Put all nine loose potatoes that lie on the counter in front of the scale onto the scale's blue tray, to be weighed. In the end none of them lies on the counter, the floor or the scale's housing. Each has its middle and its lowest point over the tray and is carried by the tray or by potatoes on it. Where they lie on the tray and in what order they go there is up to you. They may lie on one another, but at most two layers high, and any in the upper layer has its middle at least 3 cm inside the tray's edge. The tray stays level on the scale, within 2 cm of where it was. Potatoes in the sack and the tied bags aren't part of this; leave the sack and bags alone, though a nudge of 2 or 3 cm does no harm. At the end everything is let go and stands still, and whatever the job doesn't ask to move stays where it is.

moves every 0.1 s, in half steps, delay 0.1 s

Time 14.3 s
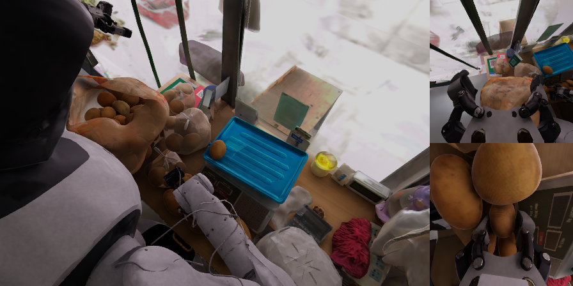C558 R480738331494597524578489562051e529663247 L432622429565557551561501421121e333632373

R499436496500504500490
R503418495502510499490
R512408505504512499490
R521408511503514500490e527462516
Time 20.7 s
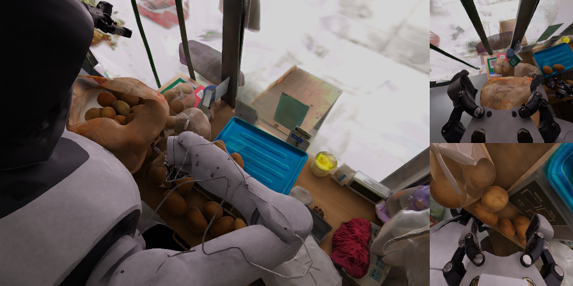C558 R476719342492599508600507505107e535639279 L432622429565557551561501421121e333632373

R485518492
R488516495497502500500
R486514493496502501500
R488512495
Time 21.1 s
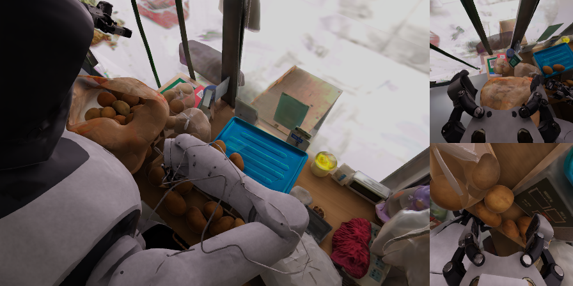C558 R473722341492599506600508503107e533640280 L432622429565557551561501421121e333632373

R490512495498502501500
R490512495498504501500
R490512495
R492506497
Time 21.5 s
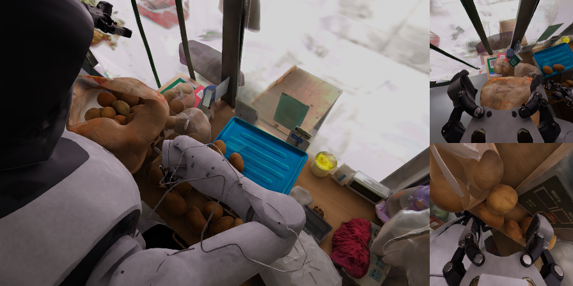C558 R471724341491599506600509501107e533641281 L432622429565557551561501421121e333632373

R497502497
hold
hold
R494528500498500501493
R490554501498500501493
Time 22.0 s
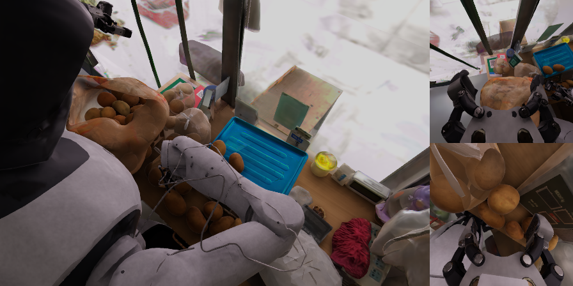C558 R471725341491599506600509501106e532643281 L432622429565557551561501421121e333632373

R490562498497500500495
R493552498
R496540501
R497532500
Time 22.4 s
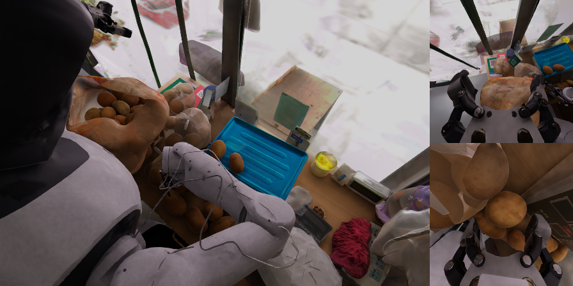C558 R469736341491599505600509501101e529648281 L432622429565557551561501421121e333632373

R502518499500500500460e495518491
R506506500500500500460e499512490
R504500499500500500460
R501498502500500500460
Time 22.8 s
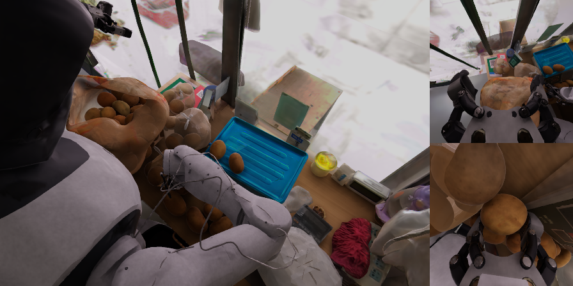C558 R470738341491599505600509501079e528650281 L432622429565557551561501421121e333632373

R501498502500500500460
R501498502500500500460
R503474500
R504450499
